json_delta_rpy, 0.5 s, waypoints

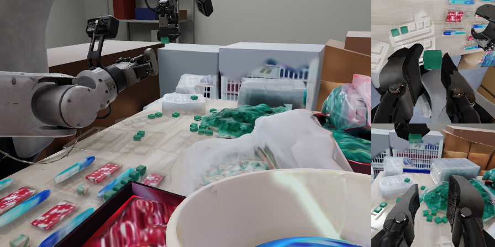R 325 72 242, 25 94 22, 95 -28 12, 30. L 322 198 286, 11 -51 -85, 5 -85 52, 17. Camera 627 -610 352, -28 90 -34, 96 30 -1

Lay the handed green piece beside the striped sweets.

{"right": {"position": {"x": -4.9, "y": 19.9, "z": 8.3}, "rotation": {"roll": 4.8, "pitch": -5.3, "yaw": 4.5}, "grip": 0.26}, "left": {"position": {"x": -2.7, "y": -37.7, "z": 10.0}, "rotation": {"roll": -9.4, "pitch": -4.6, "yaw": -6.2}, "grip": 0.00}}
